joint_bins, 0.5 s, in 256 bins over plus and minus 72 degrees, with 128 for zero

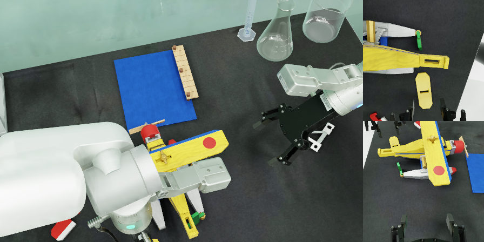R joints 96 52 -125 -74 59 -10 58, 445 -180 112, -2 72 -70, 100 4 1, 69. L joints -103 25 121 -108 -92 61 1, 329 75 84, 0 -3 -100, -96 -26 0, 46. Camera 98 64 821, 51 -12 -85, -23 -97 0

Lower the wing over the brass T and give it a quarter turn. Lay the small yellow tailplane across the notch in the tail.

128 128 128 128 128 128 128 255 125 130 142 125 125 117 133 166
